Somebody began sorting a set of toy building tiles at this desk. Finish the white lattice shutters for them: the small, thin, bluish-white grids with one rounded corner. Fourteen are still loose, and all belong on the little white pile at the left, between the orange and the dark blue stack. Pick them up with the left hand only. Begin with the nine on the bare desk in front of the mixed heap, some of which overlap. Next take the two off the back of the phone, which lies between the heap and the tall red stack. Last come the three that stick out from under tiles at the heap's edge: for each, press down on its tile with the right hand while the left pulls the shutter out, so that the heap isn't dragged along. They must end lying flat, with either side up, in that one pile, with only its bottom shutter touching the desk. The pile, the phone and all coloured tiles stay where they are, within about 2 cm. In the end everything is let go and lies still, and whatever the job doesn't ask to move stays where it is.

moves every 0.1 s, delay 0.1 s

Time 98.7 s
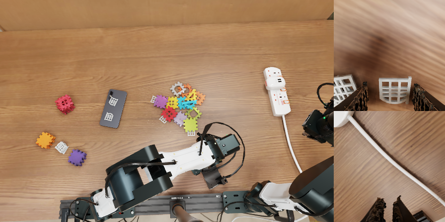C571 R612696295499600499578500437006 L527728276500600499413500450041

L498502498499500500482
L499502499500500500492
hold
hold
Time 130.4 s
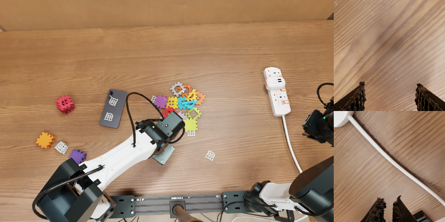C571 R612696295499600499578500437006 L491714283502600501583499444046

L548499503501494500500
L548499503501494500500
L547499501501494500500
L547500500500494500500
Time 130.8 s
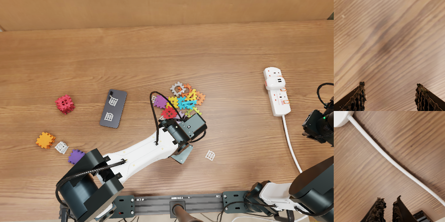C571 R612696295499600499578500437006 L506714284504600502584498446046

L547501499500495500500
L547502498500495500500
L547504497500496501500
L546506498500496501500
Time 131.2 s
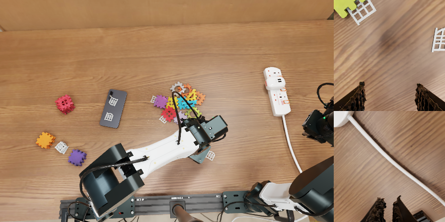C571 R612696295499600499578500437006 L521714284505600502585497448046

L533507499501496501500
L528509498501496501500
L526510498501497501500
L528512499
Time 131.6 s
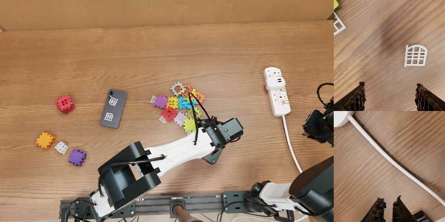C571 R612696295499600499578500437006 L530715284506600502586496450046

L522511498
L518512499
L516512499
L515512499
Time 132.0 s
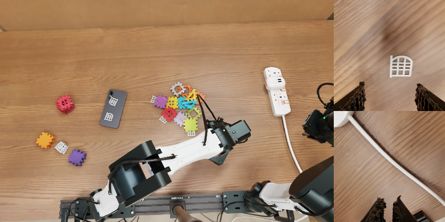C571 R612696295499600499578500437006 L535718283505600502587496450046

L515512499
L516511500
L514512501
L512513500
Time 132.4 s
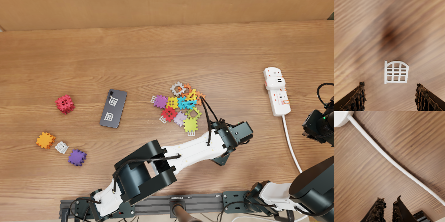C571 R612696295499600499578500437006 L537720283505600501587497451046

L510512500
L508509499
L507508499
L507508499
